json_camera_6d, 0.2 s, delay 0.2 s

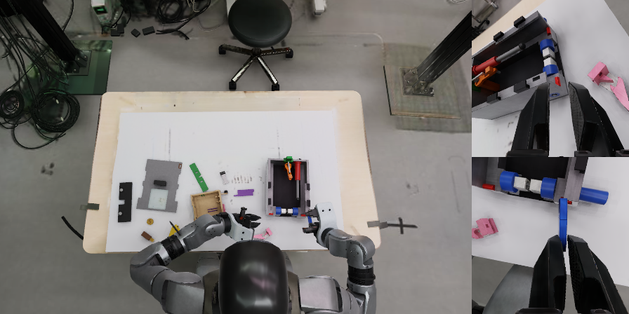R 231 209 999, -21 -8 97, 98 -9 20, 5. L 68 198 999, 84 2 54, -17 96 24, 14. Camera 1115, 1 -31 -95
{"right": {"position": [0.231, 0.209, 0.999], "rotation": [-0.067, -0.993, -0.095, 0.975, -0.086, 0.205], "gripper": 0.005}, "left": {"position": [0.068, 0.198, 0.999], "rotation": [0.511, 0.294, -0.808, -0.173, 0.956, 0.239], "gripper": 0.014}}

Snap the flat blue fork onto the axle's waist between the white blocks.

{"right": {"position": [0.190, 0.222, 1.039], "rotation": [0.010, -1.000, -0.018, 0.999, 0.010, 0.045], "gripper": 0.000}, "left": {"position": [0.077, 0.214, 1.041], "rotation": [0.547, 0.470, -0.693, -0.233, 0.880, 0.413], "gripper": 0.014}}
